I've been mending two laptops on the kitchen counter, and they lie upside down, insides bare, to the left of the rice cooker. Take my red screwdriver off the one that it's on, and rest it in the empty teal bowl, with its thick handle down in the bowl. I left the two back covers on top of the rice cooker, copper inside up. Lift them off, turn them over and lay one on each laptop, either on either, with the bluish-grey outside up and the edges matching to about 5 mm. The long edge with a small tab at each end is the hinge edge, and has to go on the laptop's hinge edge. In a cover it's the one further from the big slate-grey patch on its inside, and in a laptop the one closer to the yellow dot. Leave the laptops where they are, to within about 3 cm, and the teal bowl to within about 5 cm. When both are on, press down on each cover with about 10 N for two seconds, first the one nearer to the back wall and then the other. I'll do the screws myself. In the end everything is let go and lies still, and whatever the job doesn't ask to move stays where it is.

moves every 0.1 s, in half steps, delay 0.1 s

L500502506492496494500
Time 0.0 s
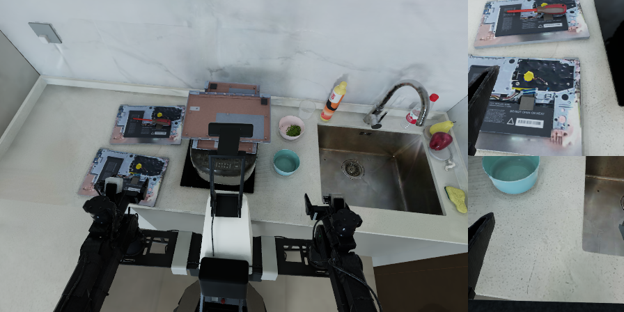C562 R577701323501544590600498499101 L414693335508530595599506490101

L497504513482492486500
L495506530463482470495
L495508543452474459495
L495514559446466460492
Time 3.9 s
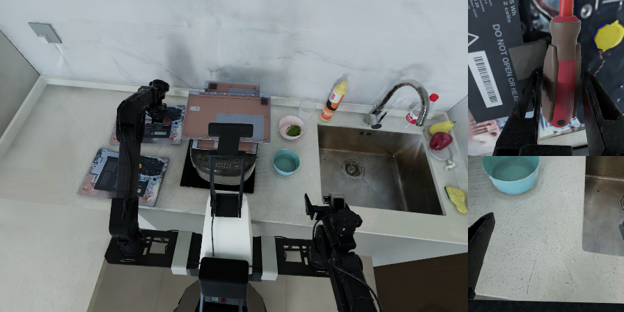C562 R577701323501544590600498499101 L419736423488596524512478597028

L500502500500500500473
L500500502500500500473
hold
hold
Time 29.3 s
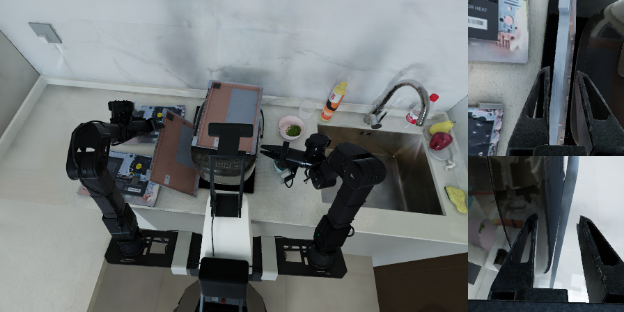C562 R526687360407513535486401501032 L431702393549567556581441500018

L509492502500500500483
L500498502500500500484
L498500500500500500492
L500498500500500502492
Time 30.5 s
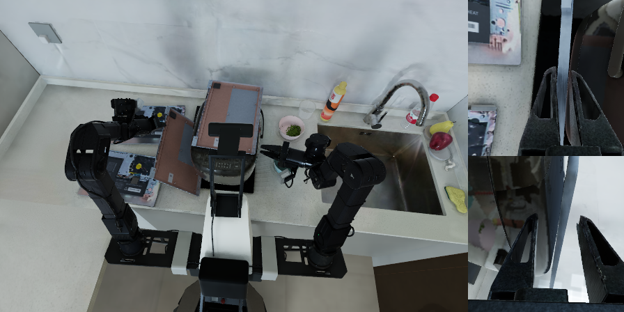C562 R526687360407513535486401501032 L433700393549567556581442499009

L510510498500502492500
L514514497499502490500
L514516497499502490500
L515518494499504490500
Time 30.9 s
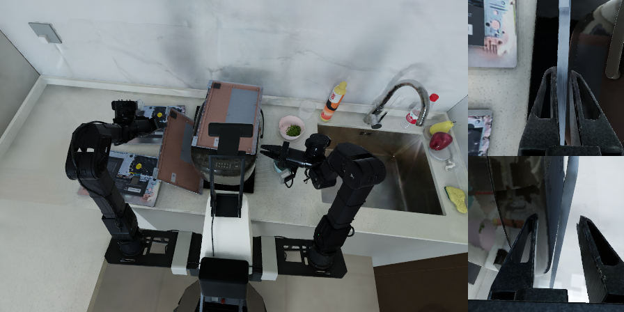C562 R526687360407513535486401501032 L434701394551564558579439498009

L518522491497504488500
L518526489493504489500
L521530486491504490500
L521530484491504490500
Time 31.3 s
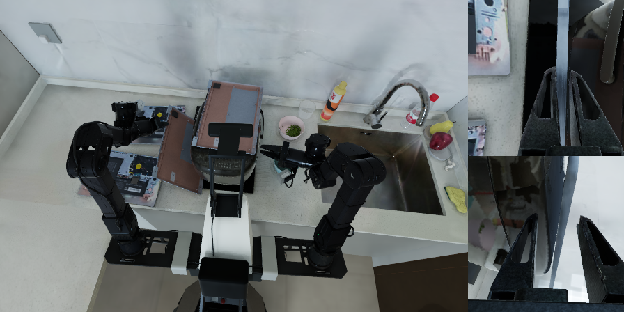C562 R526687360407513535486401501032 L435702395554558560576435495008

L520530480490506492500
L517528479488506495500
L517526479488506495500
L517526479488506495500
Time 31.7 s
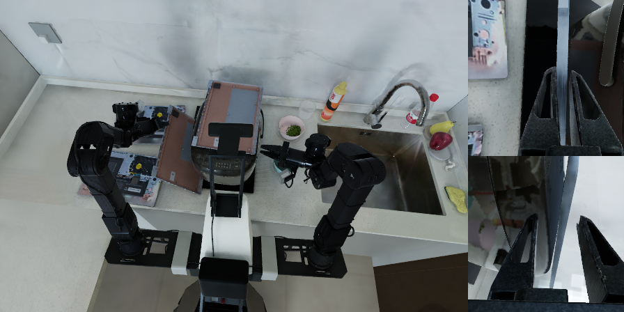C562 R526687360407513535486401501032 L435702396555557561575434494008

L517526479486506495500
L517526479486506495500
L517524479488506495500
L515524480488506495500
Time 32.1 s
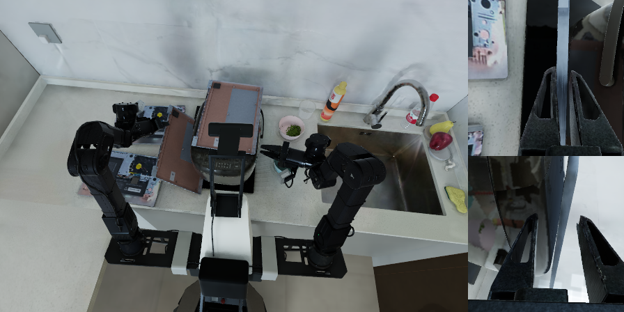C562 R526687360407513535486401501032 L435702396555557561575434494008

L515524480488506495500
L515524480488506495500
L515524480488506495500
L515524480486506495500
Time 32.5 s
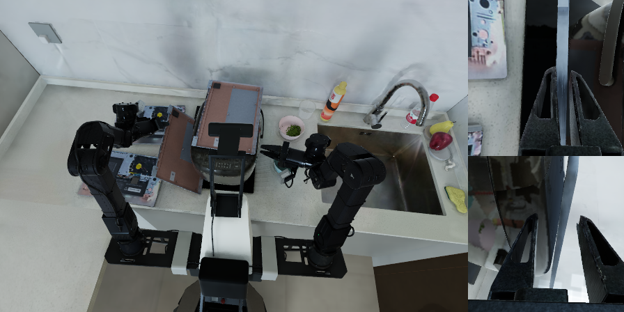C562 R526687360407513535486401501032 L436702396556557561575434494008

L515524480486504495500
L513524480489504497500
L513524480489506497500
L513524480489506497500
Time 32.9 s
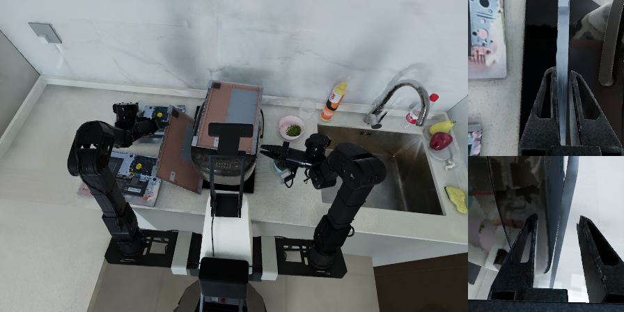C562 R526687360407513535486401501032 L436702396556557561575434494008

L518524481490506494514
L522526482490506494506
L518518489497504495500
L514504498503504495500
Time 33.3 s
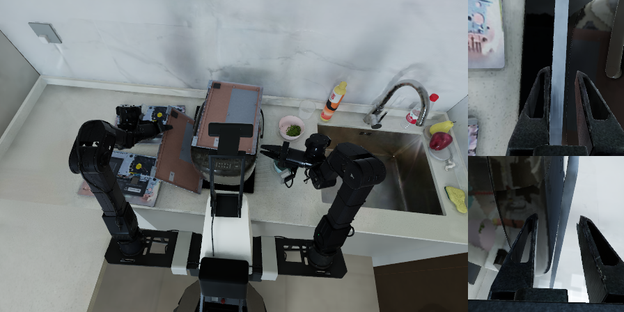C562 R526687360407513535486401501032 L438706394558559557573432496016

L512502499
L510502498
L508502498
L506502499
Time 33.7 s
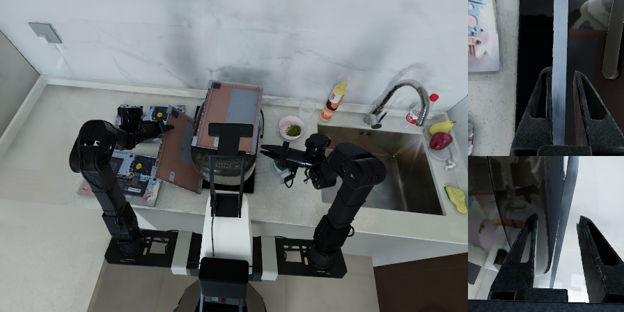C562 R526687360407513535486401501032 L439706394559557557572431494015

L503504497501502498485
L500504498501502498485
L499504496500502498493
L501504496500502498493
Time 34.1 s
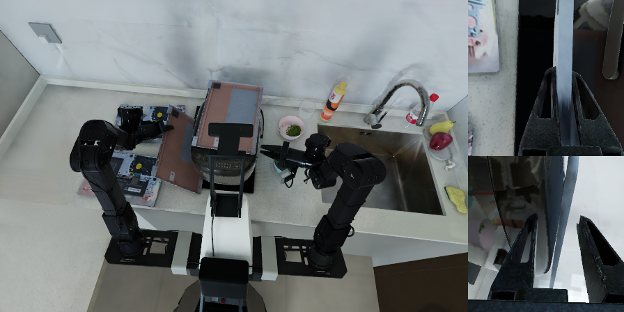C562 R526687360407513535486401501032 L439706394560556557572431493008

L501502496500502500493
L501502496
L501502498
L501502498
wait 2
L495496497
L487490499
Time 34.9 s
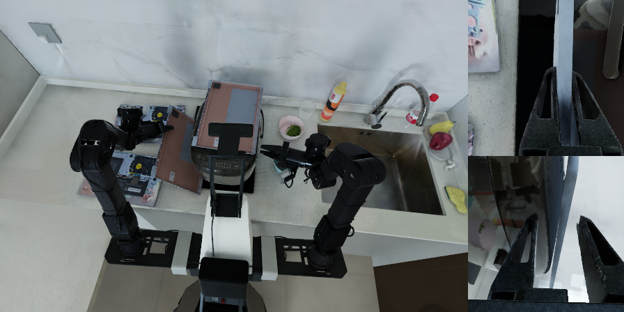C562 R526687360407513535486401501032 L439707394560556557572431493008

L472478503
L458468507
L447456512
L446450514504496499493
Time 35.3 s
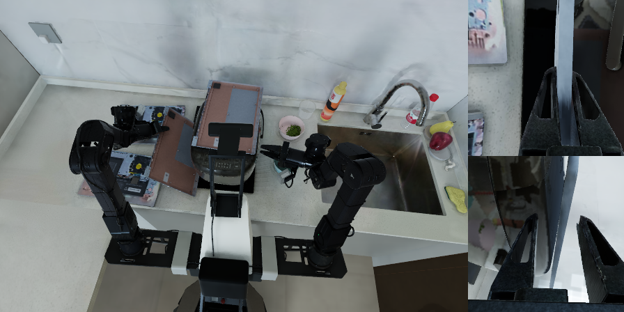C562 R526687360407513535486401501032 L433704392561558554572431493008

L446448514504494499493
L446448514504494501493
L442440507503486514493
L438432501504478524493
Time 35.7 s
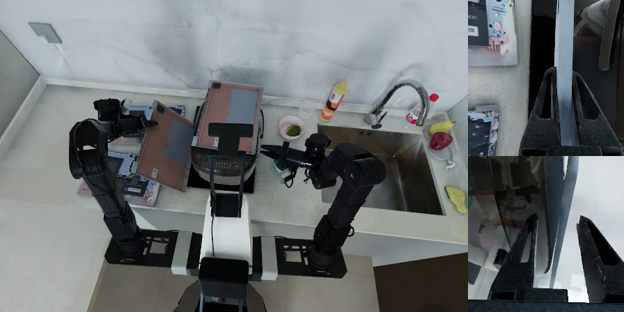C562 R526687360407513535486401501032 L423696393557560556574433497008

L437422487502470532493
L434424478499462535493
L438434467492460533493
L443444463489460530493
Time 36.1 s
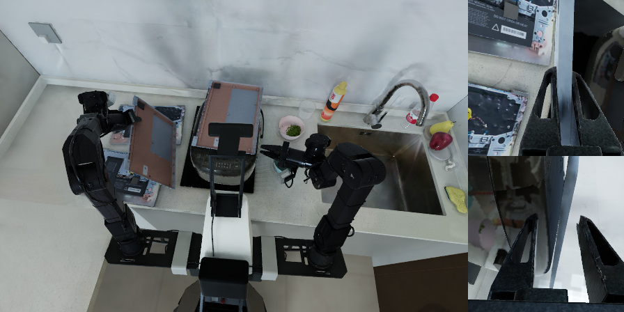C562 R526687360407513535486401501032 L412686389531572562585450514008

L447458462484460527493
L449464464484460525493
L449468464482458525493
L449468462479456524493
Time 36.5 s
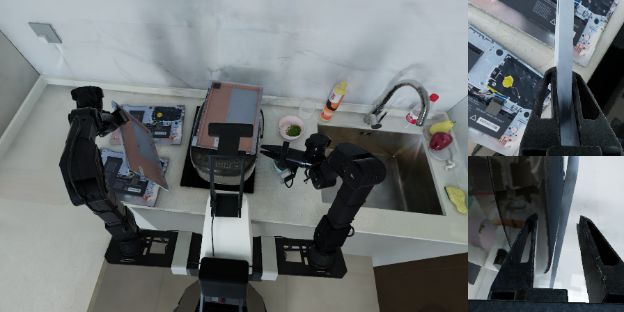C562 R526687360407513535486401501032 L399680379495585553583474549008

L449468464477456524493
L446470468478456526493
L449474472478458528493
L449478472478458528493
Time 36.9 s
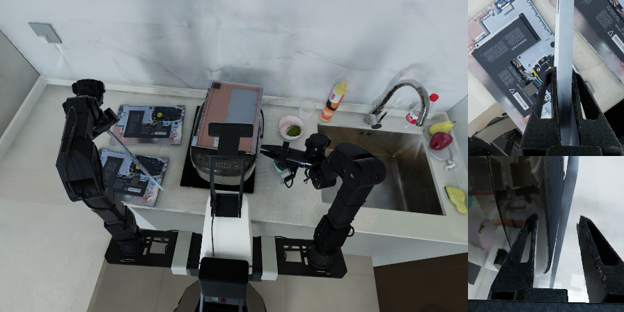C562 R526687360407513535486401501032 L388675370465588531566500575008

L451488471478460528493
L451498471476462529493
L459516469474464527493
L463528468474464525493
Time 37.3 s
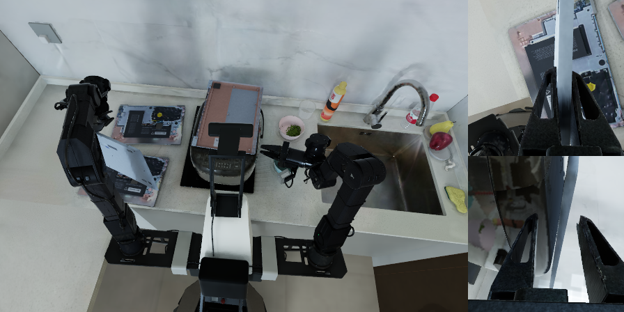C562 R526687360407513535486401501032 L379675363443582503541525588008

L470548462471468522493
L473560458469468523493
L482552463473478517493
L488536476480488511493
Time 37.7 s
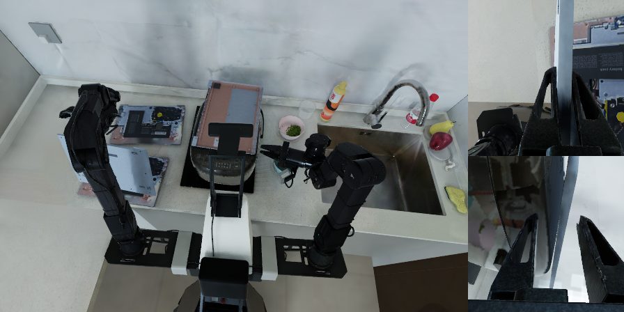C562 R526687360407513535486401501032 L374684356436573478519544588008

L493514489493494506493
L497502497
L498496500
L498496500
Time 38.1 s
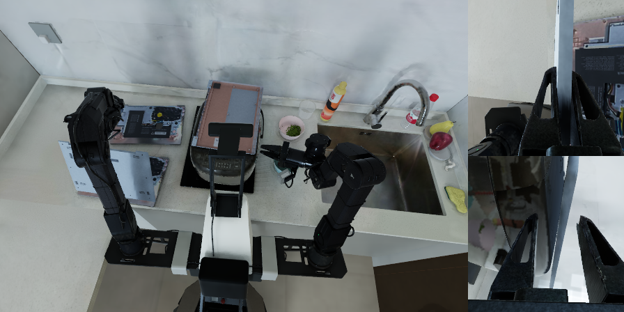C562 R526687360407513535486401501032 L374688354435570471515550585008

L498496500
L496496501
L496496501
hold
hold
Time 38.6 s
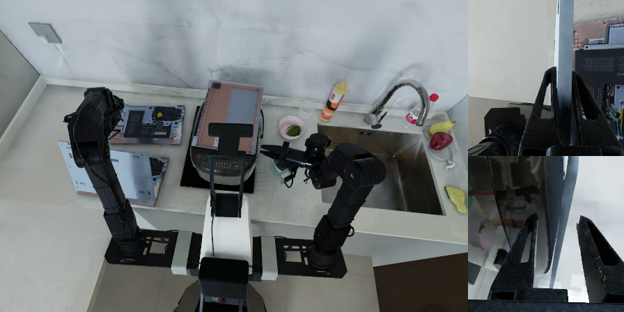C562 R526687360407513535486401501032 L374687354434570471515549586008

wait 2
L498504500
L496510501
L493522504
L489532505499500502493
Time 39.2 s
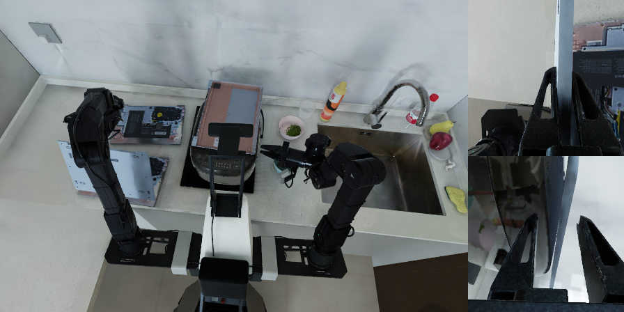C562 R526687360407513535486401501032 L373689355434570472514548587008

L490532502
L494532500
L496526499
L498522499
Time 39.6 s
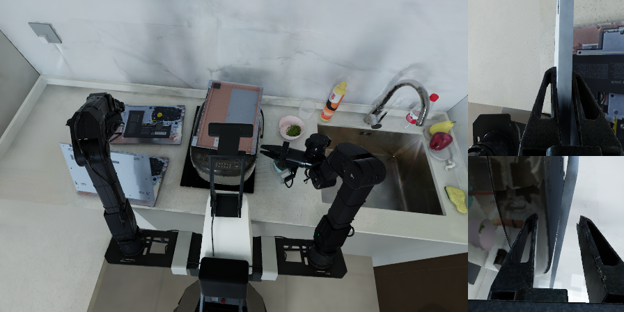C562 R526687360407513535486401501032 L371694355433569472513548587008

L500516498
L500512498
L500506500498502500514
L500504502
